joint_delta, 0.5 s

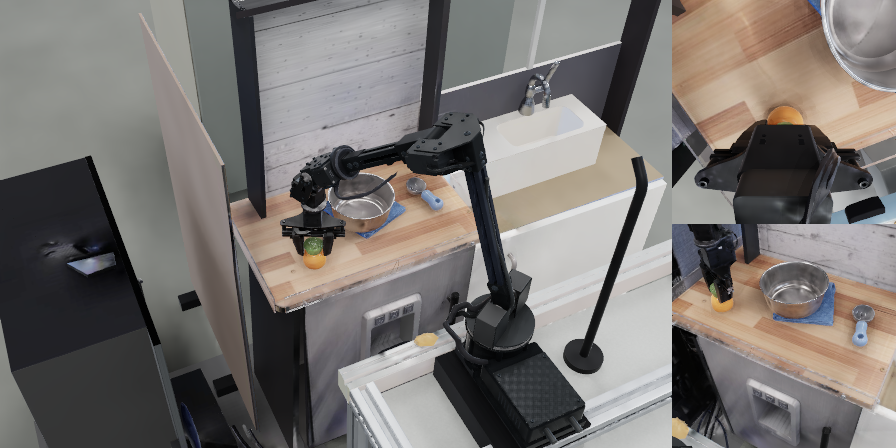R joints 30 18 19 3 47 53, 292 160 37, 2 0 -100, -42 -91 -1, 31. Camera -556 498 985, 65 -29 -70, -41 -91 -1

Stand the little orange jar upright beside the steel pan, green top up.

R492471472499566488491
